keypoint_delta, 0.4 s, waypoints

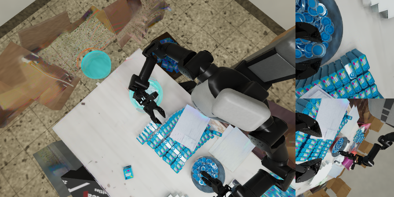R 106 841 -38, 66 29 -69, -51 -50 -70, 57. L 437 1031 -483, -41 90 14, -30 -28 91, 40. Camera 1190, 0 99 14, 100 0 0

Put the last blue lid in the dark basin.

R501500500501503503496498497 L522568479518518472516503489
